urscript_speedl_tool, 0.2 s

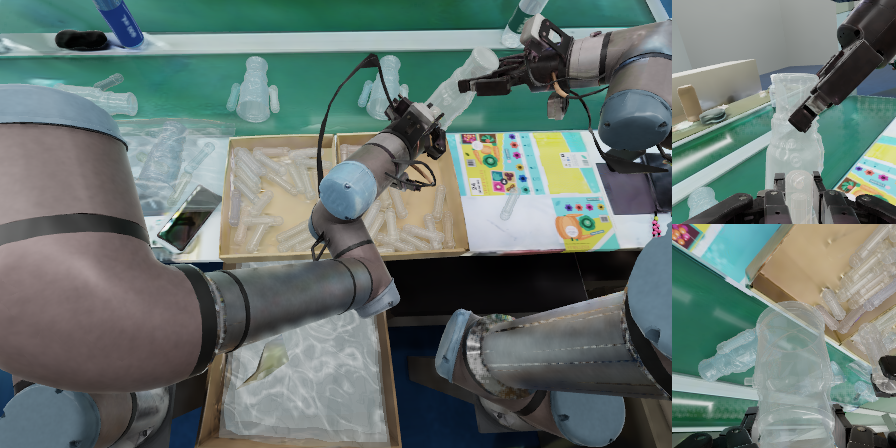R 277 520 506, -71 60 38, -61 -25 -75, 59. L 201 541 433, 59 34 73, 73 18 -66, 24. Camera 757, 2 94 35, 100 -2 0

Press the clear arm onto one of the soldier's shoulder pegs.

speedl(in_tool([0.000, 0.000, 0.000, 0.00, 0.00, 0.00]), a=5) # right
rq_move(197) # right
speedl(in_tool([0.005, -0.003, 0.036, -0.06, 0.02, -0.06]), a=5) # left
rq_move(254) # left
